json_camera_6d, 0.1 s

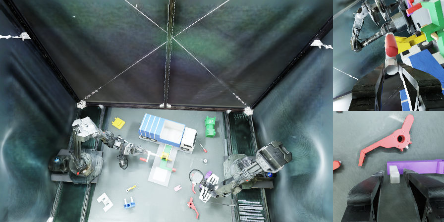R 212 441 1154, -21 25 94, 57 -75 33, 29. L -113 237 1132, 96 27 -12, 11 4 99, 20. Camera 1257, 3 -44 -90
{"right": {"position": [0.212, 0.441, 1.154], "rotation": [-0.791, -0.611, -0.018, 0.573, -0.751, 0.329], "gripper": 0.029}, "left": {"position": [-0.113, 0.237, 1.132], "rotation": [-0.273, 0.962, -0.007, 0.110, 0.039, 0.993], "gripper": 0.020}}

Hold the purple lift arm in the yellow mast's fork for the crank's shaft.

{"right": {"position": [0.210, 0.442, 1.160], "rotation": [-0.789, -0.614, -0.019, 0.576, -0.749, 0.327], "gripper": 0.029}, "left": {"position": [-0.113, 0.237, 1.132], "rotation": [-0.273, 0.962, -0.007, 0.110, 0.038, 0.993], "gripper": 0.000}}
